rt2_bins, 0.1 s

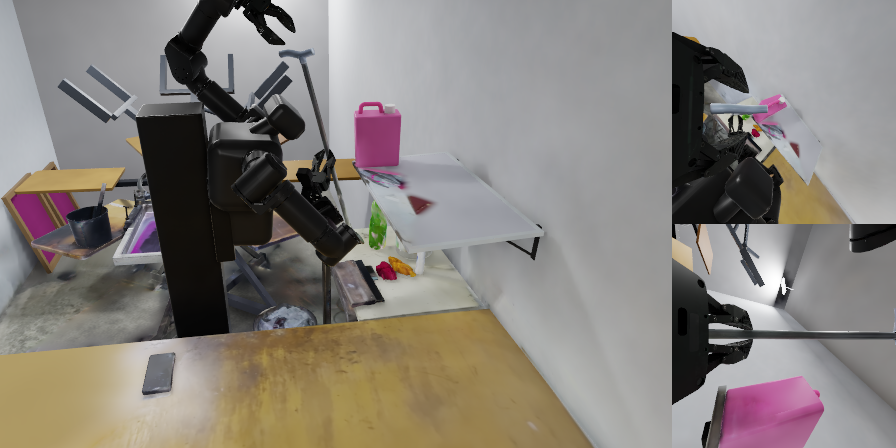R 270 265 456, 40 74 54, 84 -53 10, 20. L 138 170 871, 71 -15 -69, -53 -76 -37, 76. Camera -45 -1467 1060, 18 87 -46, 98 -20 0

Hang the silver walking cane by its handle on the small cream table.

0 128 129 128 128 127 128 255 128 129 127 129 129 129 52
